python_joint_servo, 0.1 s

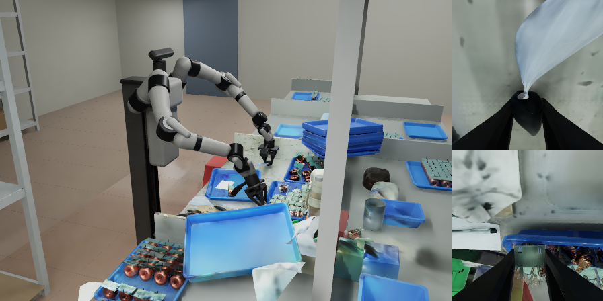R joints -41 38 -51 -80 -94 -38 -38, 549 -208 43, 46 -9 -88, 2 100 -8, 33. L joints -57 48 -80 -72 0 12 -50, 445 315 17, 0 0 -100, -100 4 0, 32. Camera 902 -1662 823, -31 89 -34, 94 33 0
right.servo_j([-0.722, 0.657, -0.895, -1.404, -1.641, -0.658, -0.664])
right.gripper.move(0.033)
left.servo_j([-0.995, 0.835, -1.403, -1.248, 0.000, 0.209, -0.871])
left.gripper.move(0.032)

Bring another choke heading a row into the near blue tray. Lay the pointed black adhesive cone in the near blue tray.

right.servo_j([-0.773, 0.727, -0.901, -1.506, -1.539, -0.685, -0.734])
right.gripper.move(0.030)
left.servo_j([-1.074, 0.890, -1.431, -1.344, 0.030, 0.237, -0.909])
left.gripper.move(0.029)
